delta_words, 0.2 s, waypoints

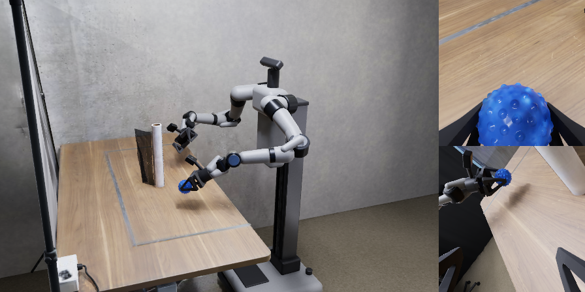R -178 721 1976, 6 22 -97, -67 73 12, 90. L -150 771 1604, -83 54 12, 19 8 98, 54. Base. Camera 865, 0 34 94, 100 0 0

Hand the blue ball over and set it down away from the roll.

R left 5 away 7 tipaway 1 cw 2 tipleft 1 open 1 L left 5 down 8 near 28 tipaway 1 ccw 4 tipright 3 close 7 B500500500
